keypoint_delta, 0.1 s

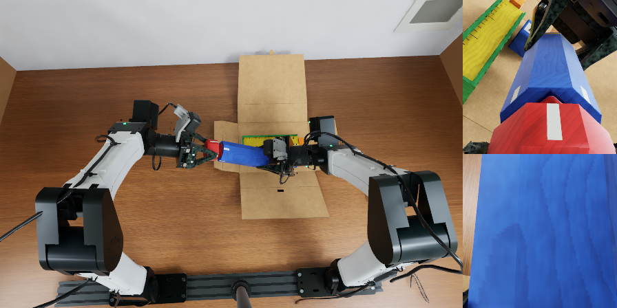R 79 698 266, -92 37 9, 5 -10 99, 53. L -59 641 267, 93 36 5, 25 -55 -79, 53. Camera 797, -1 93 37, 100 1 0

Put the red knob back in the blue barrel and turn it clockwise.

R498500500502494538497502458 L510502497489524530509480465
